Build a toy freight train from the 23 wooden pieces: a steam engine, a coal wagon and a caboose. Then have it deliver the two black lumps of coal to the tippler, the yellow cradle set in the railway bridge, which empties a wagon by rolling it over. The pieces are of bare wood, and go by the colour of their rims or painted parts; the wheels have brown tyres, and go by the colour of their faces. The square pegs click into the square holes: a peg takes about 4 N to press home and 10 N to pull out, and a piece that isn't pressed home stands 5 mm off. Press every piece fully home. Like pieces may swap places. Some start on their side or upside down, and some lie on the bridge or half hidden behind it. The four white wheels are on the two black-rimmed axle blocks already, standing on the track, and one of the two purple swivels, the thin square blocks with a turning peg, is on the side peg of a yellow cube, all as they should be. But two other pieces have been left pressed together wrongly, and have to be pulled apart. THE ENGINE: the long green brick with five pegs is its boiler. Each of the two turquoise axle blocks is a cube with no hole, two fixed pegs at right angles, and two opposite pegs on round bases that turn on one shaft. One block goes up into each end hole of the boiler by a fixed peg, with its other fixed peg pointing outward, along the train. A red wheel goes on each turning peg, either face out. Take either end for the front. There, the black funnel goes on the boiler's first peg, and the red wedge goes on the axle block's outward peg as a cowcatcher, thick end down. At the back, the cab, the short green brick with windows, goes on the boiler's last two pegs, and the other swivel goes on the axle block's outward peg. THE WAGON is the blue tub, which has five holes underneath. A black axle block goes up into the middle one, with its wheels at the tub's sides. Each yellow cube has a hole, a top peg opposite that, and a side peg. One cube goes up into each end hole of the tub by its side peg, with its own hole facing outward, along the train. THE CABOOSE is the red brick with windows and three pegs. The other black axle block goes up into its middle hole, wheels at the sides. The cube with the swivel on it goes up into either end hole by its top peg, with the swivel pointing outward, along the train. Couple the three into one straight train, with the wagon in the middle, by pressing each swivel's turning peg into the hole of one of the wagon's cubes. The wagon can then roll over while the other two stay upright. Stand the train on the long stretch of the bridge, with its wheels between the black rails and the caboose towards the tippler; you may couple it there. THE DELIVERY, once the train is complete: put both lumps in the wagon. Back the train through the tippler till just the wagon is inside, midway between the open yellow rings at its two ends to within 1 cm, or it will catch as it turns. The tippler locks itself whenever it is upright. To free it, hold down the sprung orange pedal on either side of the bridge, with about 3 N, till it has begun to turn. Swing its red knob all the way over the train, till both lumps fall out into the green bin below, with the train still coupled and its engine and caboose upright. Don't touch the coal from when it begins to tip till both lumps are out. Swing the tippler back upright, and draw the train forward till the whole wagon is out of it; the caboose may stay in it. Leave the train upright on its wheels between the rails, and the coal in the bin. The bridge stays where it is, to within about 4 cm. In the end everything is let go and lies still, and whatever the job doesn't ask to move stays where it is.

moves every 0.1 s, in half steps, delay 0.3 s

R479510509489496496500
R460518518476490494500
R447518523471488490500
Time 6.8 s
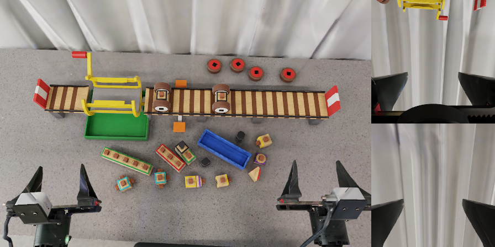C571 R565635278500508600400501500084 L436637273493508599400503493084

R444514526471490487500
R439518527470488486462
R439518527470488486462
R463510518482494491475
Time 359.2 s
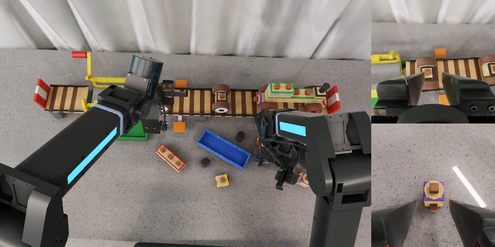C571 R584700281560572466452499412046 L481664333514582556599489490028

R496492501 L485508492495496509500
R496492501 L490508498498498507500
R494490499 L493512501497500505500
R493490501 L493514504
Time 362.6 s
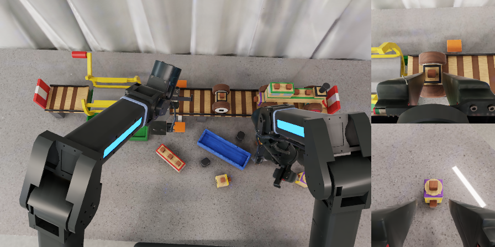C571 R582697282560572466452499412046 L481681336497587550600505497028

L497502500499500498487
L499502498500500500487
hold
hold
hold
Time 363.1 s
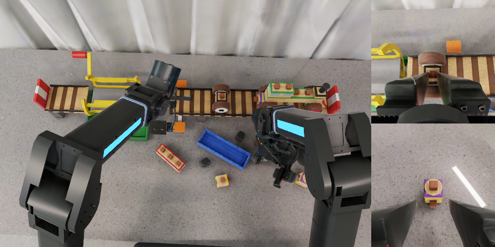C571 R582697282560572466452499412046 L481681336498586550600505497013

hold
R493490501506498511500 L502482499
R486478502514496520500 L503460497497500500490
R478472508522494526500 L508448494493498495490
R476472509524492529500 L516442492491496489490
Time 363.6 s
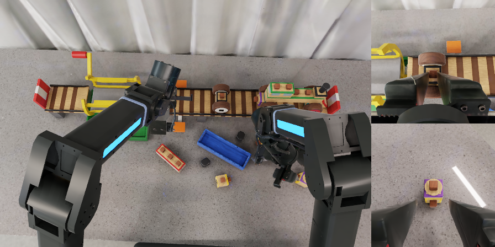C571 R582697282560573466452499412046 L481681336498586550600504497013

R474472509524492532500 L529456481483494483490
R473470512525492534500 L535468473478492479490
R472468513527490535500 L543474467472490476490
R470468514528490537500 L546480464468490474490
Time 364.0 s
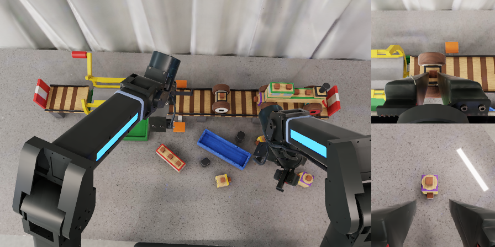C571 R578691282548585478454503411046 L482673335499589546600502499013

R469466516529490535500 L548484460465490474490
R469466516529490535500 L546484459465488474490
R469464516529490535500 L546482459468488474490
R469464516529490535500 L546482459468488474490
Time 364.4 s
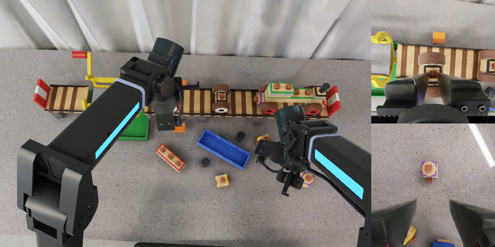C571 R573684282529595494456508410046 L488668331510594531599488505013

R467462517529490535500 L546480462468490474490
R467460517529490535500 L546480462467490473490
R467458517532490536500 L546480459465490474490
R467458517532490536500 L546478459465488474490
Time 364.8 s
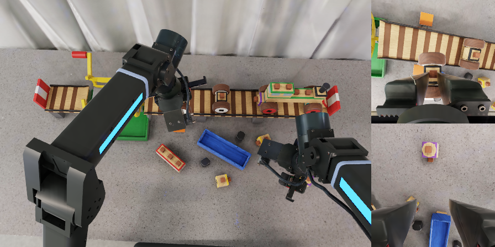C571 R568678283511599509458513410046 L494666326521596517596477514013

R466456518532488536500 L546478459465488474490
R466454518532488536500 L546476459467488473490
R466454518534490534500 L546476459467488473490
R467452517534490534500 L548474460467488473490
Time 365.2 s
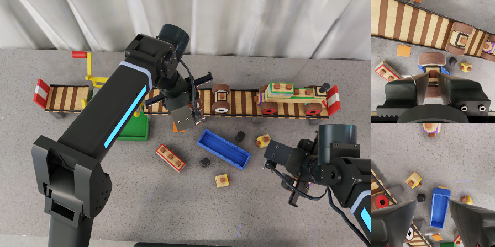C571 R563670283489596525457518411046 L501663320534594501591466525013

R468450518534490534500 L549474462465490474490
R468448518534488534500 L551472461464490473490
R469448516534490534500 L551472458464490473490
R469446516535490536500 L551470458466488471490
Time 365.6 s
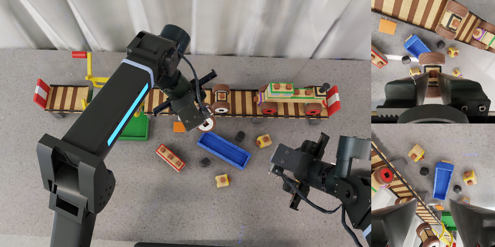C571 R557662284465584542456525414046 L509660314550586486582459540013

R470446514535490533500 L552470459464488470490
R472446516534490534500 L552468462464488470490
R475448513531492531500 L552462465464488470490
R477452514529494528500 L549464465467488473490
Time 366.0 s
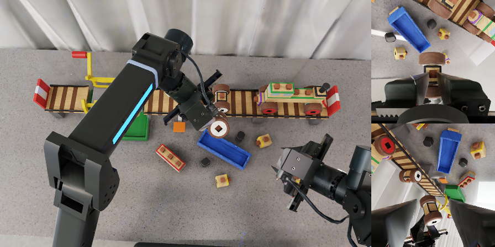C571 R551655285447566553454530416046 L516657308563573474572456554013

R486462512523496518500 L535468473476492478490
R487472513517496512500 L530468480481494480490
R489476512513496510500 L529470481482494481490
R488480510513496510500 L529472481480494483490
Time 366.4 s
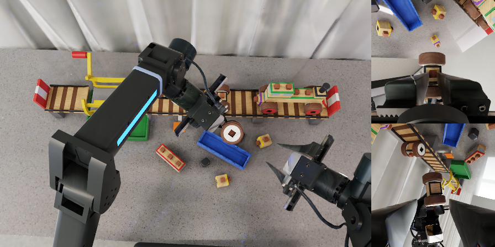C571 R547648286434547559451533419046 L523655303575558467562458567013

R489482509511498507500 L526474484486496486490
R489486512509498505500 L521474485487498487490
R489488515508498504500 L518474485487498487490
R489492515507498502500 L520474483486498486490
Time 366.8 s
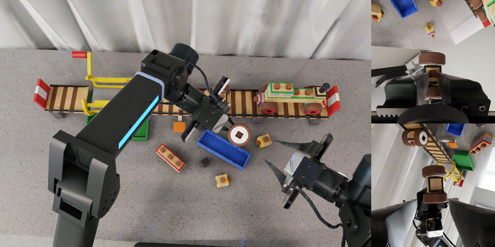C571 R545646287431540560450535420046 L526653301580550466556460572013

R489492515508500501500 L520474483486498486490
R492494515507500499500 L520474486488498486490
R499492514507502499500 L514476488492500491490
R502492512507502499500 L509478492495500494490
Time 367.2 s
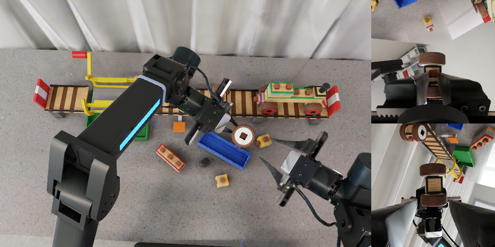C571 R543645288429537560450534420046 L529652299583544464553462576013

R502490509507502499500 L508482494495500494490
R504492507 L508482494495500494490
R504492507 L508482494495502494490
R504492507 L508482494496502495490
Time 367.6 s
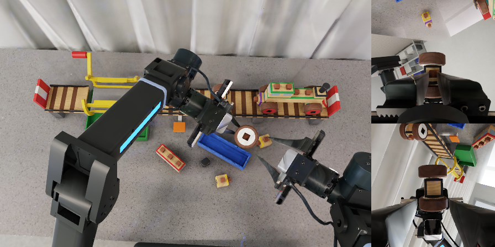C571 R541645289429536561450535421046 L530651298584540464551463578013

R502492506 L506484495
R501496504 L503494497
L502496499
hold
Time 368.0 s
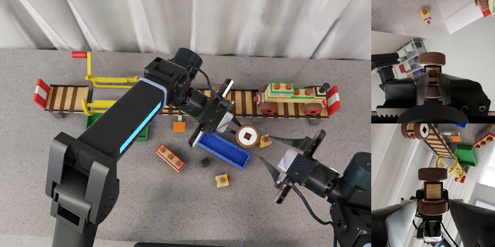C571 R541645289429535561450536421046 L531649297585538463550463578013

hold
hold
R489506506
R480512514500502503500
